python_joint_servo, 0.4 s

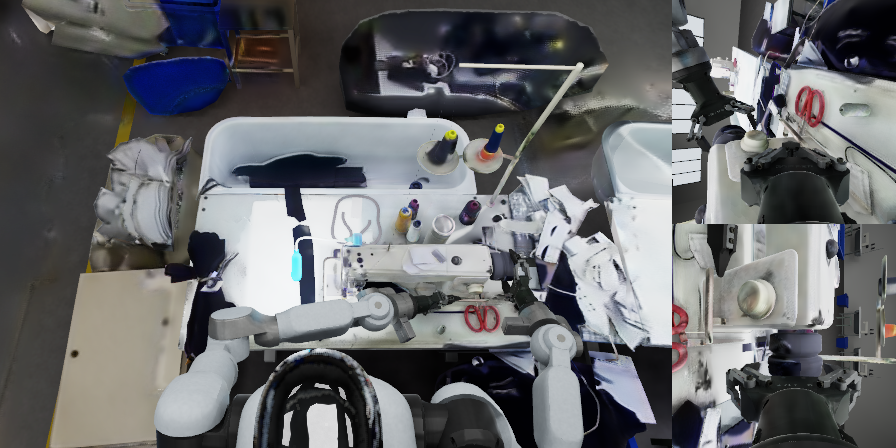R joints -104 50 54 101 -45 16 -17, 420 -485 146, 86 9 -50, 50 -2 86, 101. L joints 35 -84 54 -78 50 5 17, 333 -356 92, 22 -86 -47, -20 43 -88, 0. Camera 7 -23 1416, 39 1 -92, 0 -100 -1
right.servo_j([-1.818, 0.879, 0.943, 1.771, -0.781, 0.287, -0.302])
right.gripper.move(0.101)
left.servo_j([0.607, -1.468, 0.949, -1.367, 0.879, 0.090, 0.296])
left.gripper.move(0.000)

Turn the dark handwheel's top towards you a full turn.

right.servo_j([-1.698, 0.606, 0.883, 1.818, -0.510, 0.094, -0.837])
right.gripper.move(0.096)
